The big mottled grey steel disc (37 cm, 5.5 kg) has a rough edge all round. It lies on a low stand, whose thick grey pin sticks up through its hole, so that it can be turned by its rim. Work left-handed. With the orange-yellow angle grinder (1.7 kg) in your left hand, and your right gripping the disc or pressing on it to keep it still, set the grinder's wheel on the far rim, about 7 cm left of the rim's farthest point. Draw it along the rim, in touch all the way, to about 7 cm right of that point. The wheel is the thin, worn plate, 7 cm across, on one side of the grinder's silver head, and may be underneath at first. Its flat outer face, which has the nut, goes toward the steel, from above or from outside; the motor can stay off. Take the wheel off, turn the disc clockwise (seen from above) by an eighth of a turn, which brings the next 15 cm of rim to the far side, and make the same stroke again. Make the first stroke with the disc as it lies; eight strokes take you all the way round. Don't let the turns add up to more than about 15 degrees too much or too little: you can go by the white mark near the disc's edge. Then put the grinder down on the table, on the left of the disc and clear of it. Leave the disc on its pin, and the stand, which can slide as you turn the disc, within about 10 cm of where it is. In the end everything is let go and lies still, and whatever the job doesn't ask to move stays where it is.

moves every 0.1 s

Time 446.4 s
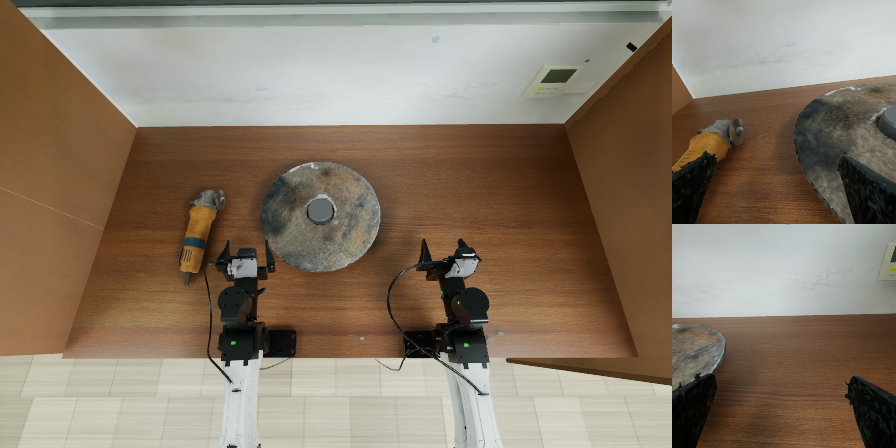C569 R569682313496507600600505503095 L444684312492512599598517506094

R495499501499497505500 L498498500497499502488
R489497503497494509500 L495497500494499504488
R484495506494491514494 L490492501490497506494
R481487509494490517494 L486478502490496508500
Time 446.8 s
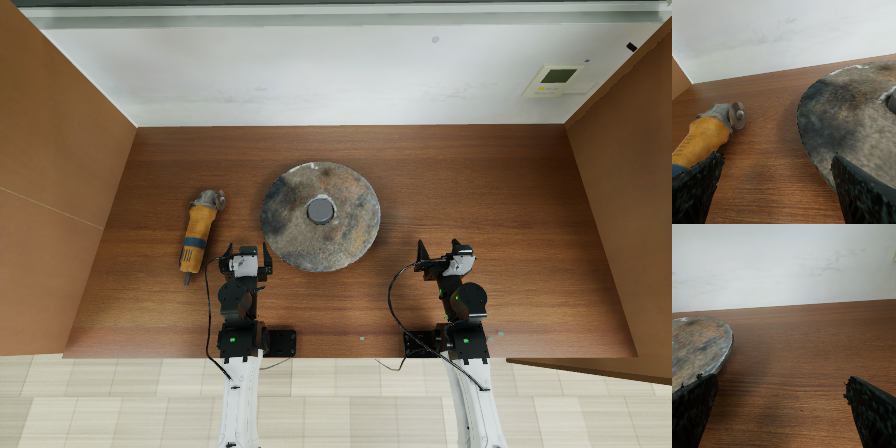C569 R567685314491515598599513508091 L442688312489525596598520506083

R479478512495490520494 L483467505489496508500
R479474515495490522500 L480467508487496508500
R478478517493490523495 L479470511486497508500
R478480519492490523500 L479472514485498507500
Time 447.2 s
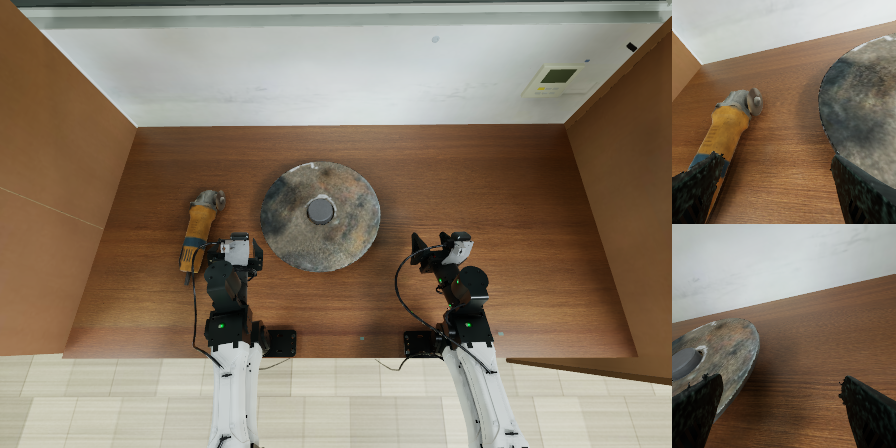C569 R560683319478522595593533514085 L435684314481544588596527507083

R479482522491491523495 L477474518485499507500
R480483523491491522500 L474475521485499506500
R481486525490492522500 L471479523485499505500
R481487526490492522500 L470482524484500504500
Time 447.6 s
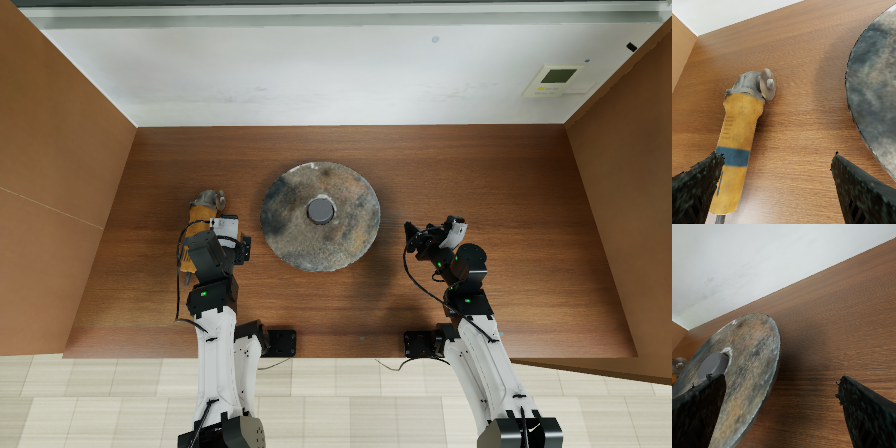C569 R555684326465531589583554514081 L427683319476565573595531503083

R482490527490493522500 L467486525484501502500
R482492527490493522500 L464490527484501501500
R484496526489494521500 L463493527487502501500
R485496526490494520500 L463497526487502500500
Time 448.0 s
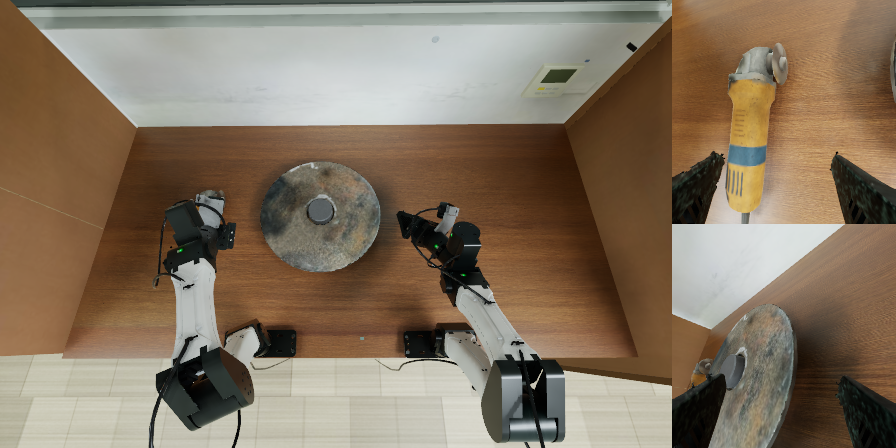C569 R550687333454537581570571508081 L416687326477581554596529497083

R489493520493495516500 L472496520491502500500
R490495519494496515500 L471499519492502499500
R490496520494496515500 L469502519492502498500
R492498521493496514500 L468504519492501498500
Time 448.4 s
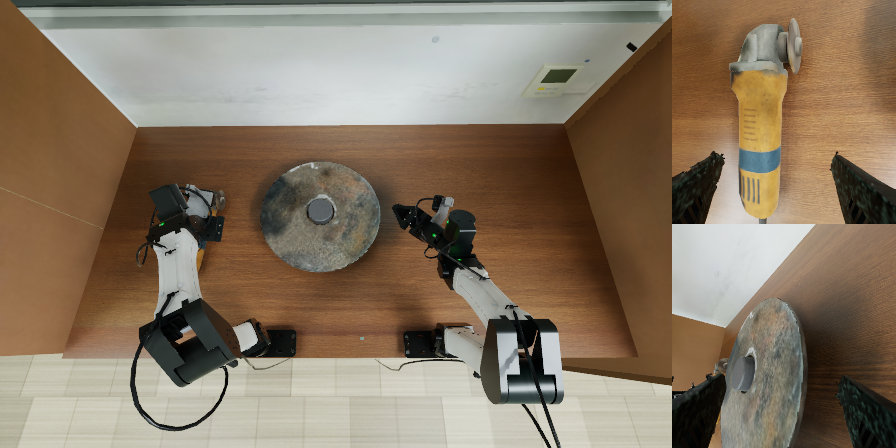C569 R546691338445538574559581501081 L406692330480590540597525493083

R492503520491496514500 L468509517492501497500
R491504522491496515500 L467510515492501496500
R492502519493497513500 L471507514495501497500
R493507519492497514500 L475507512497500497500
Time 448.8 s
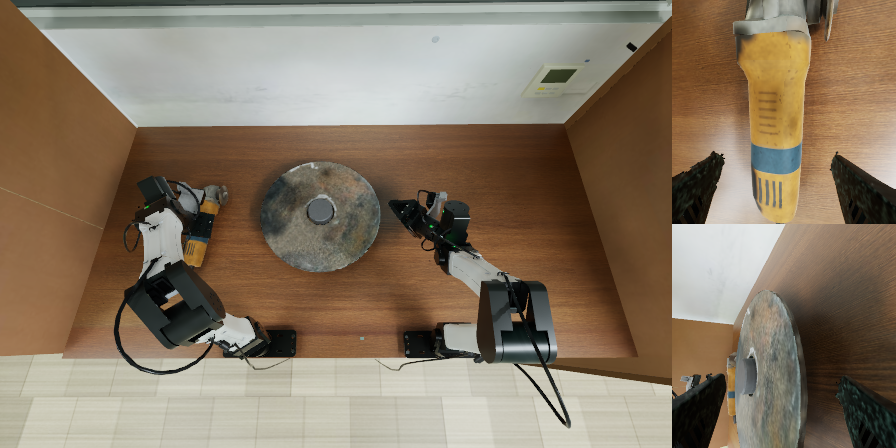C569 R544697343438540568548588492081 L398699332484595527598519491083

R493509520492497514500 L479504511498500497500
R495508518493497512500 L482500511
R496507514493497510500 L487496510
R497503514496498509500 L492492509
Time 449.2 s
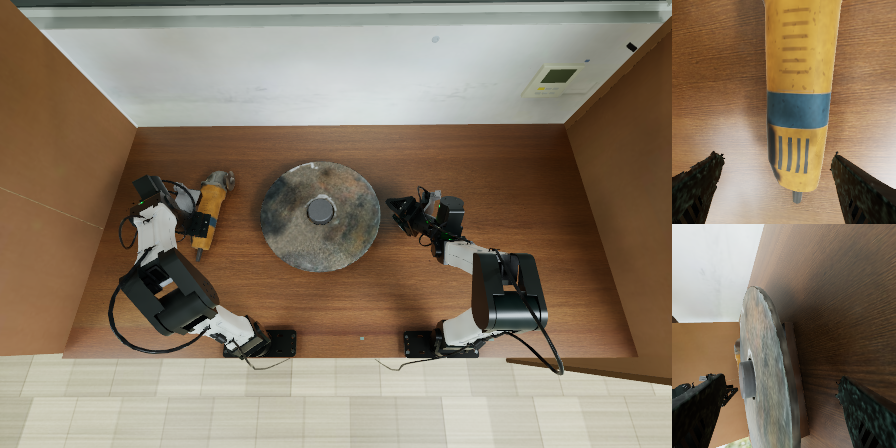C569 R542703346433540562538591483081 L394702332486596523598516491083

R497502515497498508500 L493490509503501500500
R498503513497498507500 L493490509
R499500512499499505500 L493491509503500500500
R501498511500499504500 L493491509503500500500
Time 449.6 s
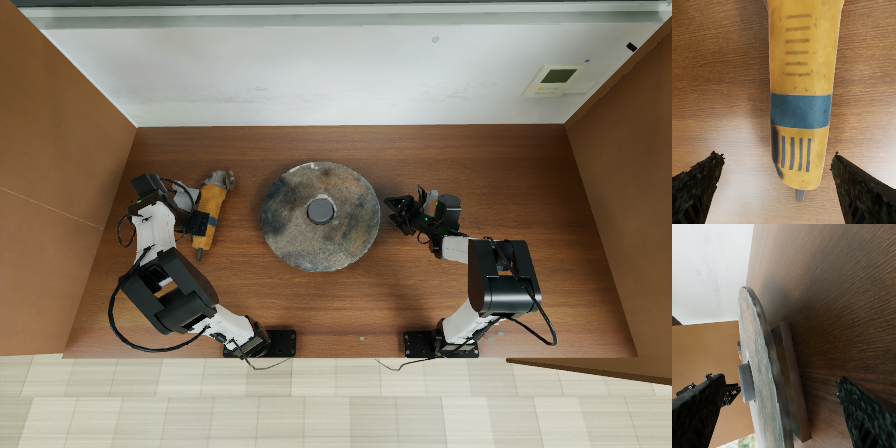C569 R541707348430540559534592478081 L394701333487596524598516491083

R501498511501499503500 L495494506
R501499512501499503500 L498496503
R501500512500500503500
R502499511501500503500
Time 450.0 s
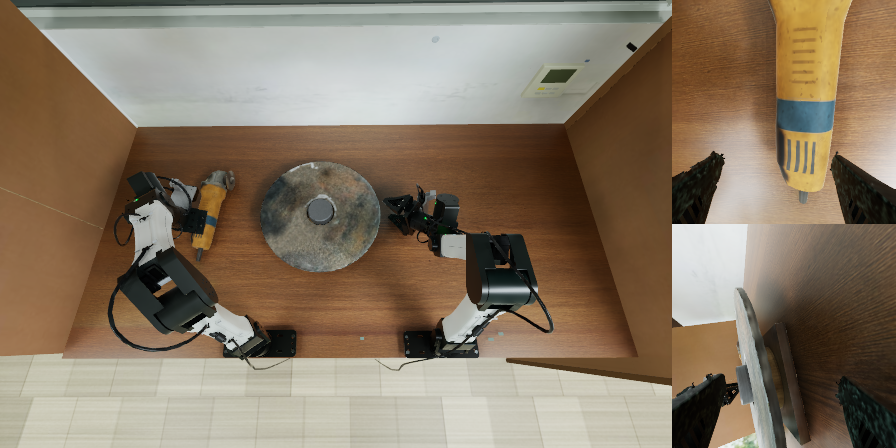C569 R541709349429540558532592475081 L393700334487596526598516491083

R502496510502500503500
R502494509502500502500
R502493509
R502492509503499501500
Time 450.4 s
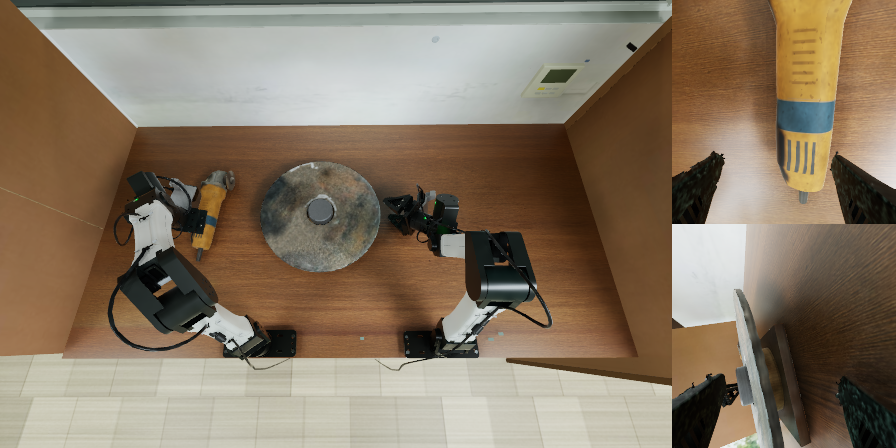C569 R541709349429540558531592475081 L393700335487596526598516491083

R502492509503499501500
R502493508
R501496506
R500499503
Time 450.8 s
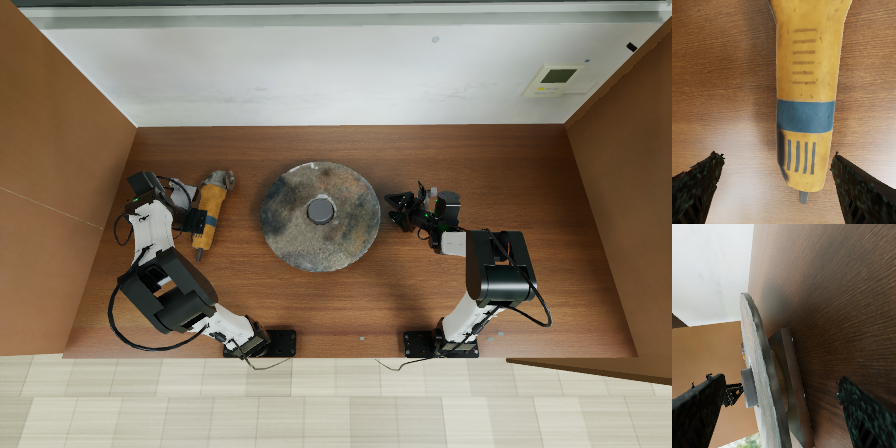C569 R541708351428538558530593477081 L393700334487596526598516491083

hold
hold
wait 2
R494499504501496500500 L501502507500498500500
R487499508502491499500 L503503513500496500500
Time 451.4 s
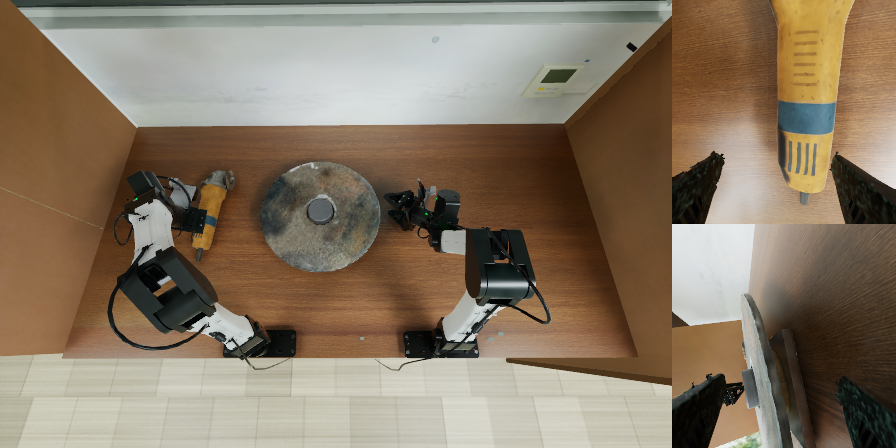C569 R541708353427538557530593477081 L392700335487596526598516491083

R479499512502488499500 L509507523499497500500
R473499514503485499500 L514510531
R469500512503484499500 L517519533498500501500
R470501509503485499500 L514525528
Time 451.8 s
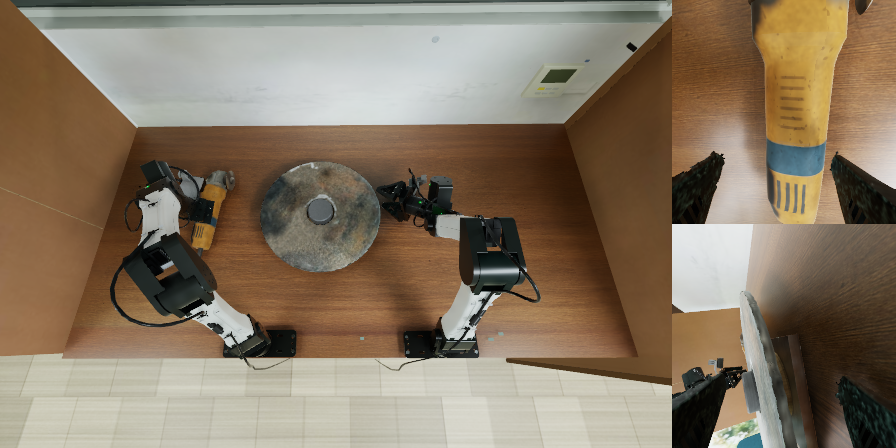C569 R535708359421538547533592481081 L396704344488596525599514491083

R474501505503488500500 L509524521
R477501503502490500500 L503522514
R479503501501492500500 L500517510
R481503500500493500500 L500516506
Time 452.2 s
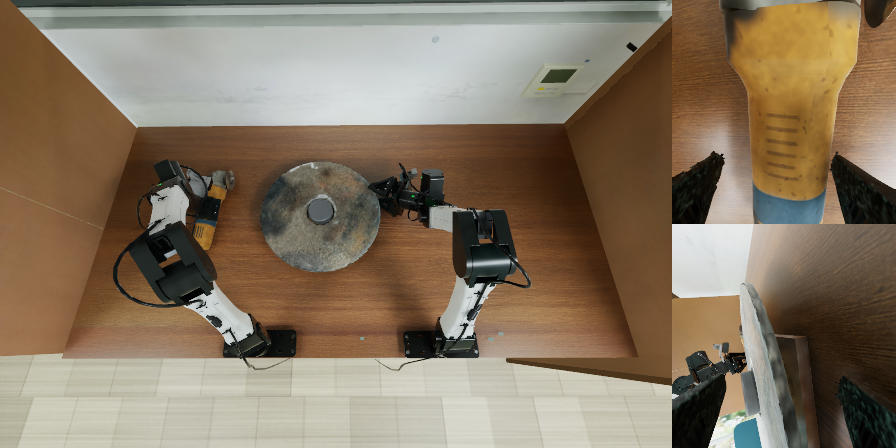C569 R530708361417537541534593484081 L396711349487596525599515492083

R483503499500494499500 L502516503
R486502499500495499500 L503515501
R489501498501496499500 L503516499
R492502497501496500500 L503518498
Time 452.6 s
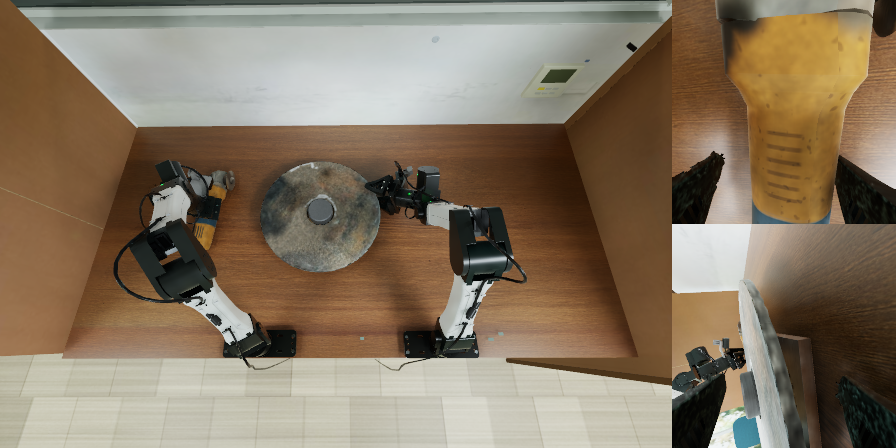C569 R528708362416538539534593485081 L396713351488596526599515492083

R493502496500497500500 L502518497
R493502496 L502520496
R493502496 L502519494497499501500
R494501497 L503517493497499501500
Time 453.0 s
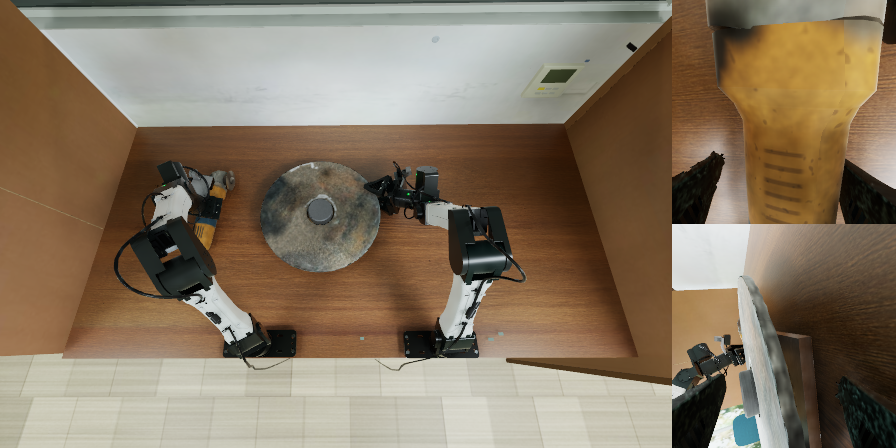C569 R527709362415538537535593486081 L396715352488595527599515492083

R496501498 L504515492496499501500
L504514492496499501500
L504513492496499501500
L504513491496499501500
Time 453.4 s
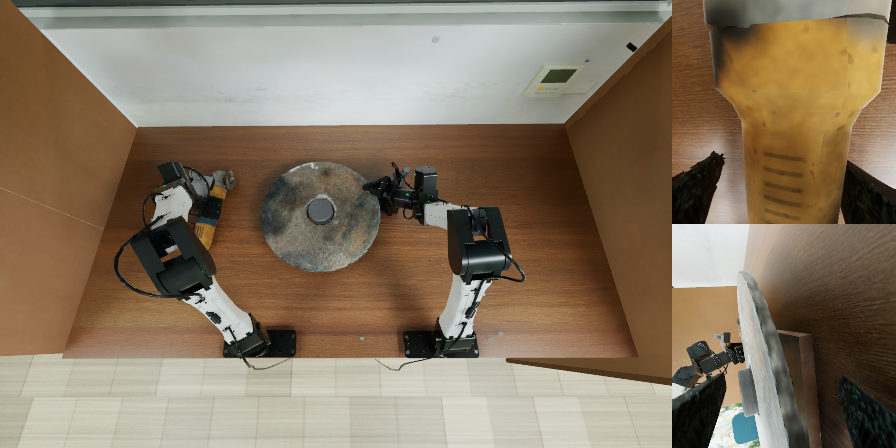C569 R526709361415538537535593486081 L395716352488595527598515492083

L504512492496499501500
L503511492496499501500
L503507495
L503503498
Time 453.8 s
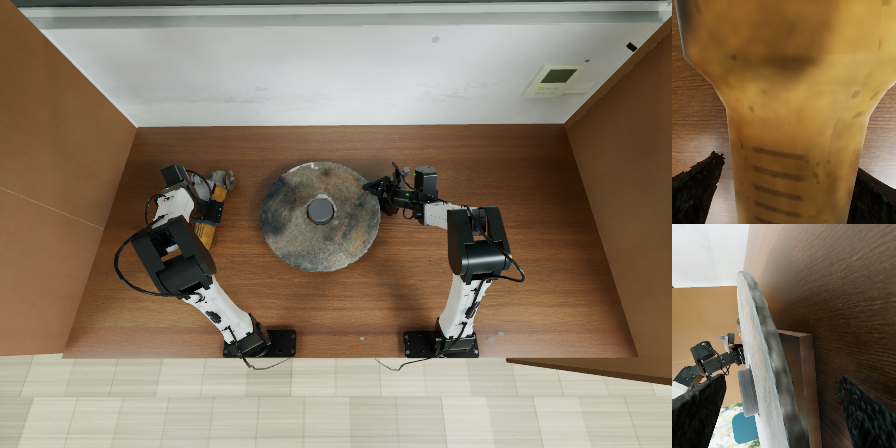C569 R526709361415538537535593486081 L395719349486596523598516493083

L504500501
L503500502
L502500501
hold
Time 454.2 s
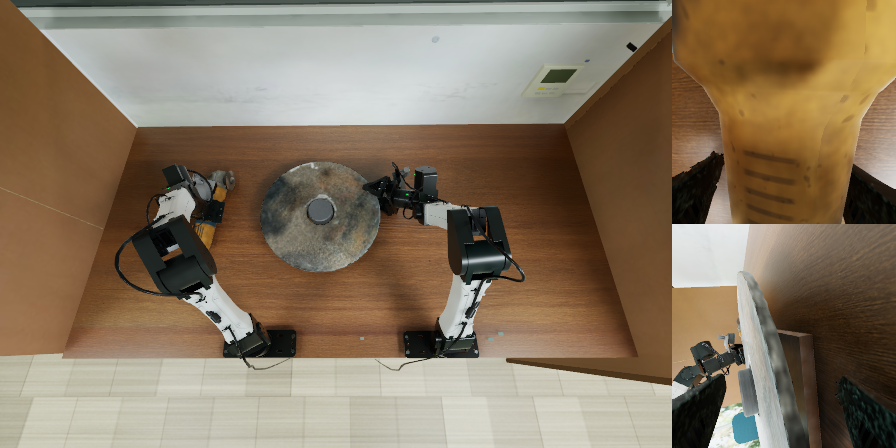C569 R526709361415538537535593486081 L396719350486596523598516492083

hold
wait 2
L500499500500500500460
L499499500500500500460
L493478506504499503460
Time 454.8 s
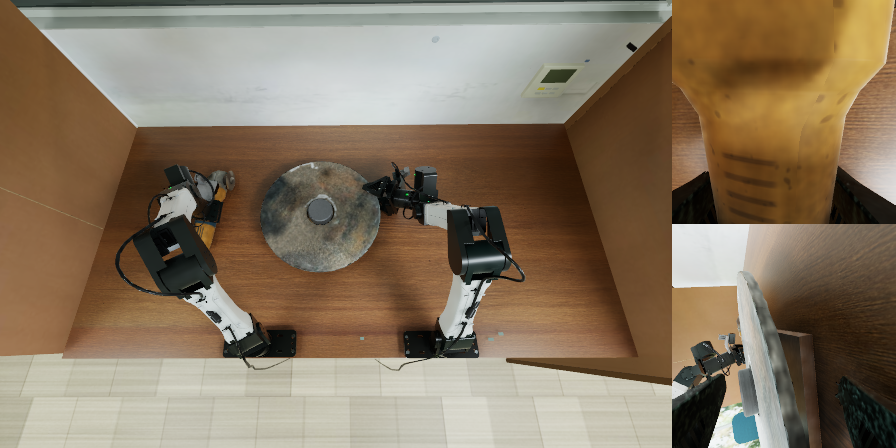C569 R526709361415538537535593486081 L397719350488597523599515491060

L488458512508499506460
L486434516511499508460
L483410520514499510460
L482411523516499511490
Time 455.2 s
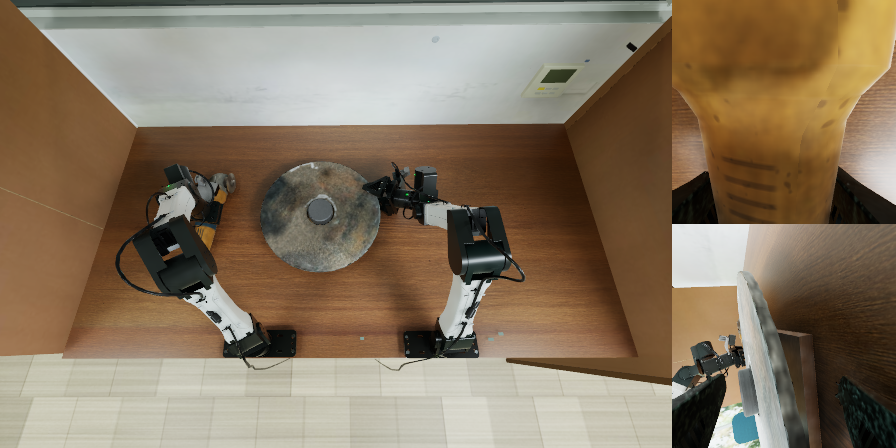C569 R526709361415538537535593486081 L399718346490598516599512491061

L479415530520500512490
L478416535523500513490
L479416535523500513490
L479416535523500513490
L478416534523500513490
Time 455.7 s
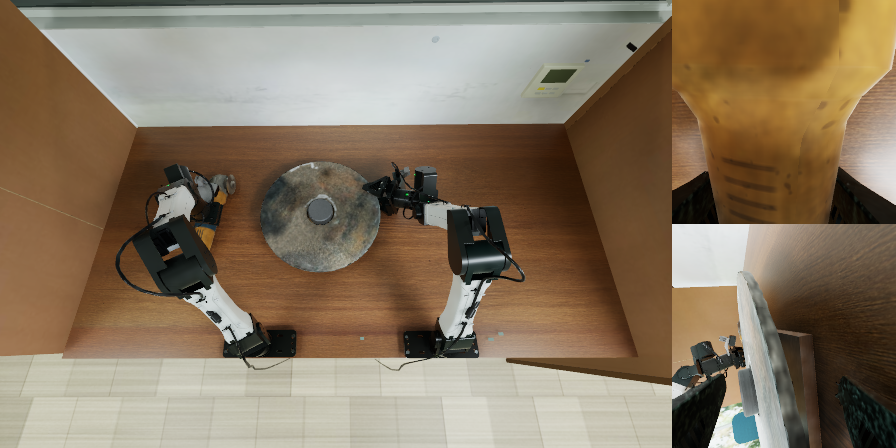C569 R526709361415538537535593486081 L398718346489598515599512491061

L479416534522500512490
L482419533522500511490
L486425528520500510490
L490420519518500509490
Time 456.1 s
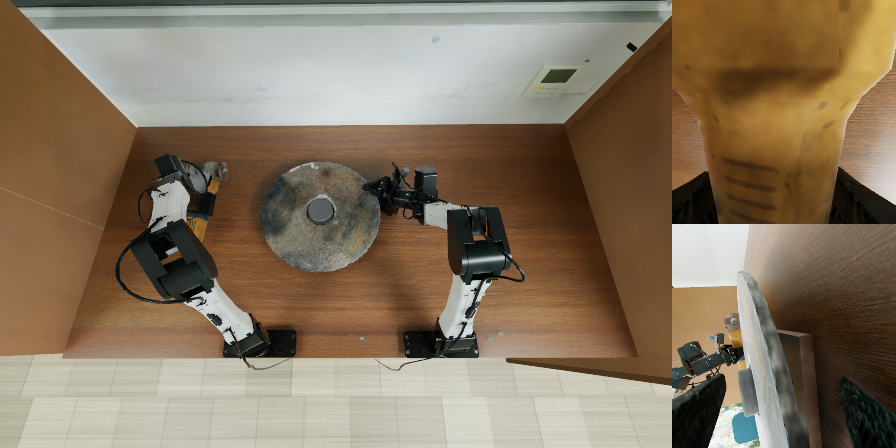C569 R526709361415538537535593486081 L395706352482595526598520493061

L493420512515500507490
L496440507511500505490
L497462505508500503490
L498481503505500502490
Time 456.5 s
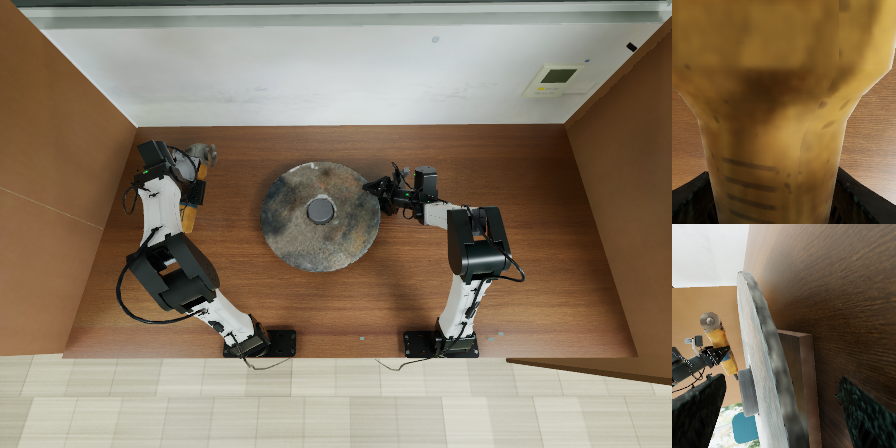C569 R526709361415538537535593486081 L393691354478591535597526495061

L499491501
L500492500
L500492501
L500492500
L500492500
L500492500
L500493500
L500495500
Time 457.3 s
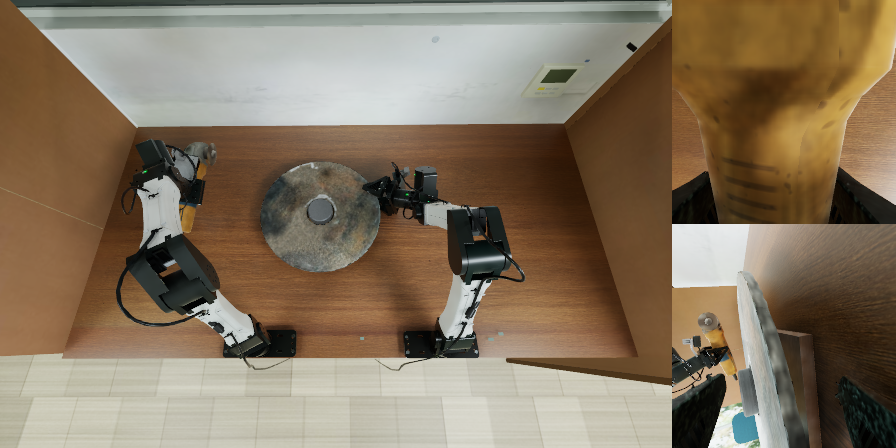C569 R526709361415538537535593486081 L393689354477591536596526495061

L500497500
hold
L500503500
L500503500
L500503500
L500503500
L500503500
L500503500
L500503500
L500503500
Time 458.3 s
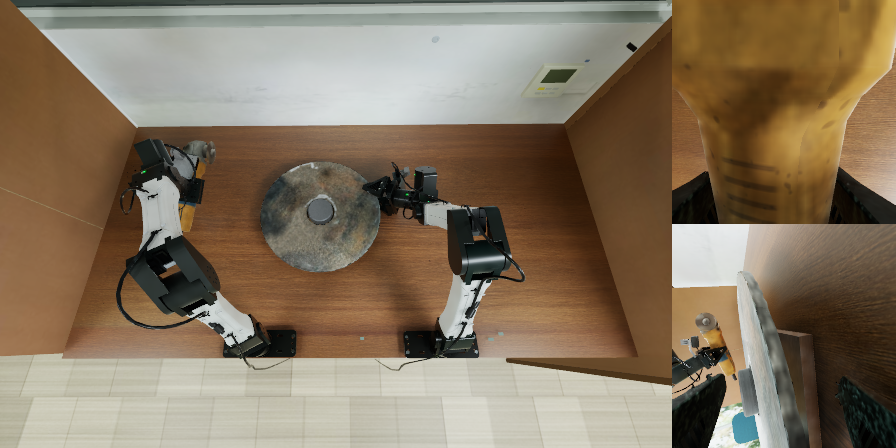C569 R526709361415538537535593486081 L393688354477590537596527495061

R501500500500500500481 L503503505498504500490
R500500500500500500481 L506503511498508500490
R500500500500500500491 L511503521497514500490
L515503530496518500490
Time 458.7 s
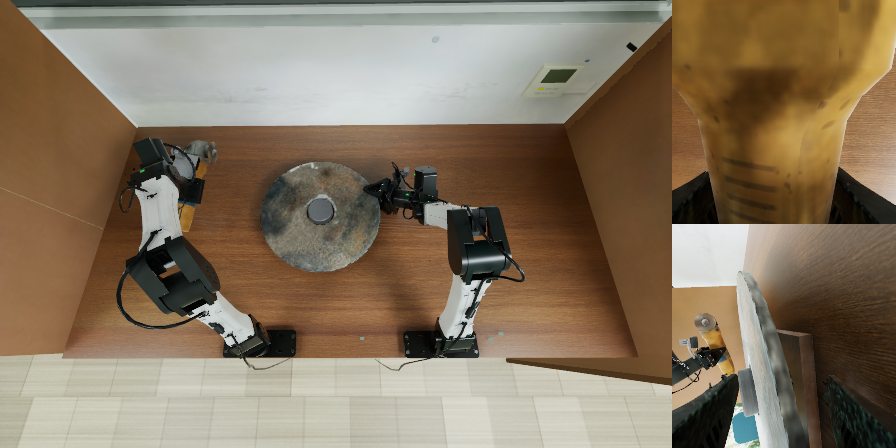C569 R526709361415538536535593486063 L394687355479591537596526490061

L519506541496522501490
L526514547495525500490
L534522546493527499490
L537527544492528499490
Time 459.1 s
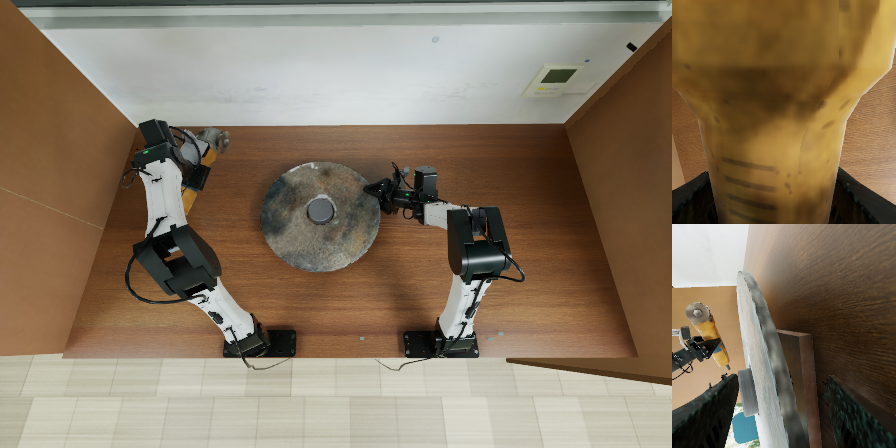C569 R526709361415538536535593486063 L399685367484591539591528471061

L538528541493528499490
L537525539494528499490
L538524536495528499490
L540523535496528499490
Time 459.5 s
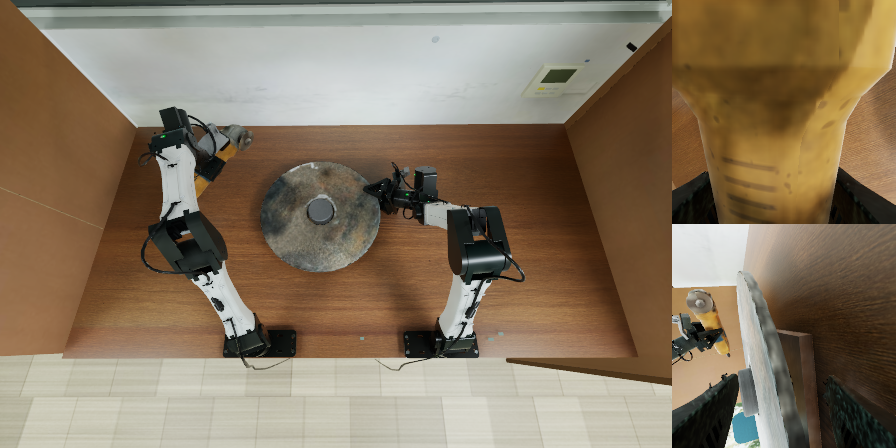C569 R526709361415538536535593486063 L408689377492592538581528449061

L543525533496528499490
L547528530495528498490
L550533527495526497490
L550536523495523496490
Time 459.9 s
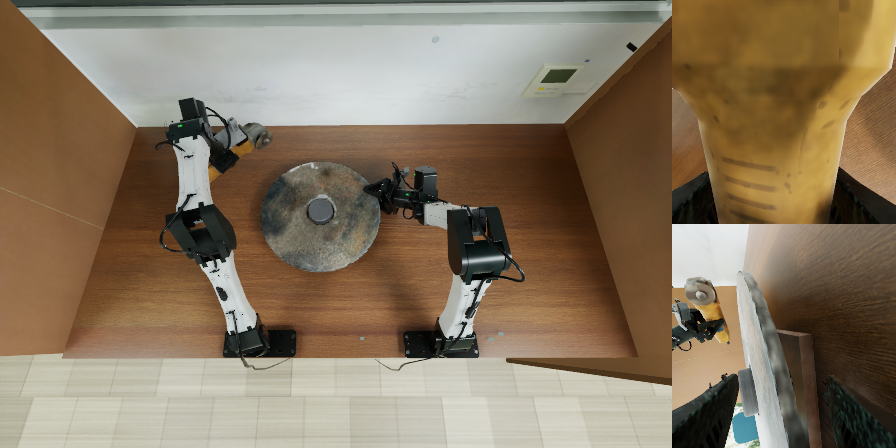C569 R526709361415538536535593486063 L418692386499593537567528432061

L542534516495518496490
L537534509495514496490
L531532504496511496490
L527531502496508496490
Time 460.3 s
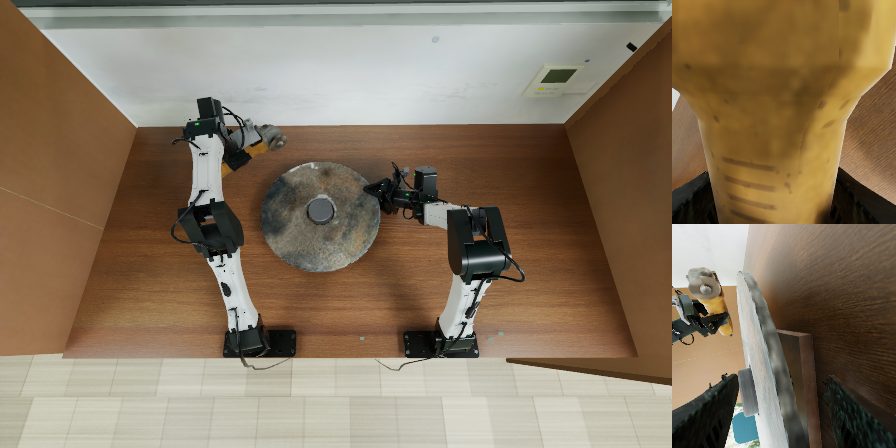C569 R526709361415538536535593486063 L425696391502592539560530425061

L526536497494507495490
L526538490491507495490
L526535490492507495490
L526529492493507495490
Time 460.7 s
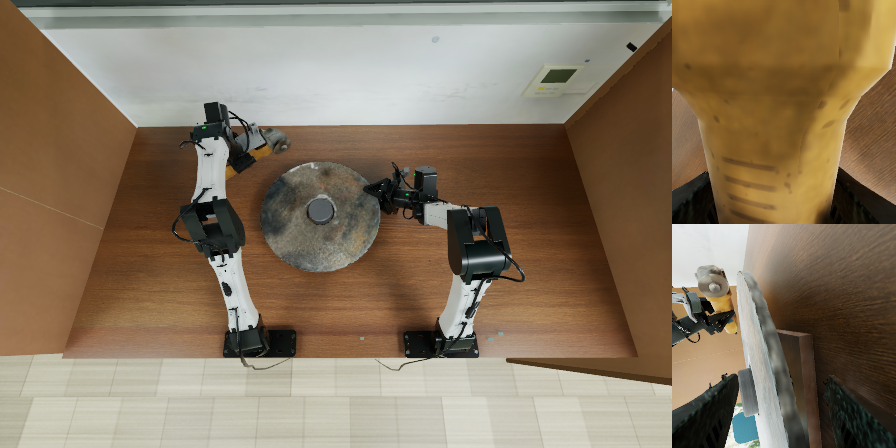C569 R526709361415538536535593486063 L427701391503593537558528424061

L525525492494506495490
L524524492495506496490
L524525490494506496490
L523521488494505495490
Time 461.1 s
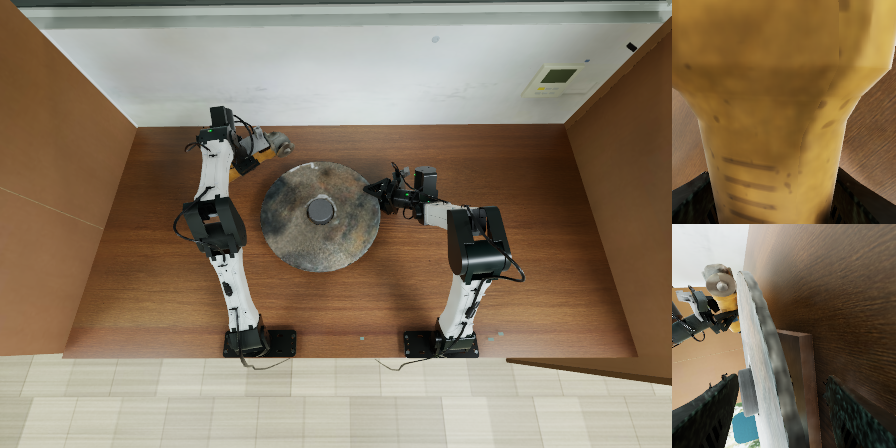C569 R526709361415538536535593486063 L429705391504593536557527423061

L521513490495505496490
L519509492496505496490
L517506493497505496490
L517506493497504496490
L517506493497504496490
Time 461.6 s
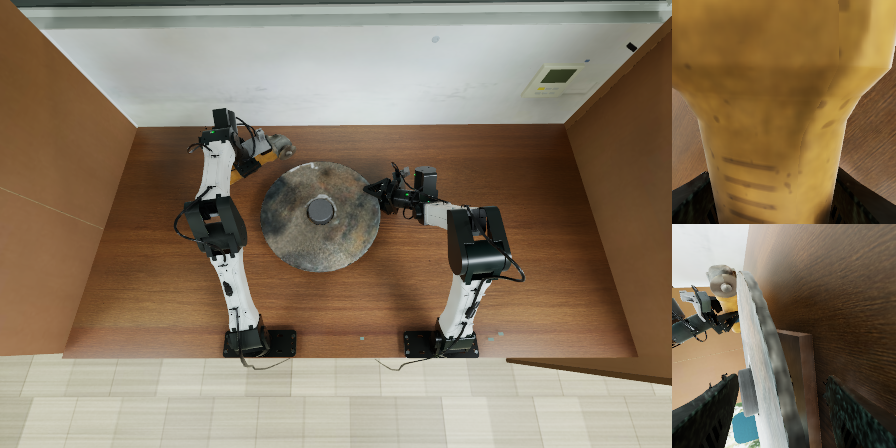C569 R526709361415538536535593486063 L430707390504594534557526422061

L516505494497504496490
L514502495498504496490
L509499497499503497490
L503499498
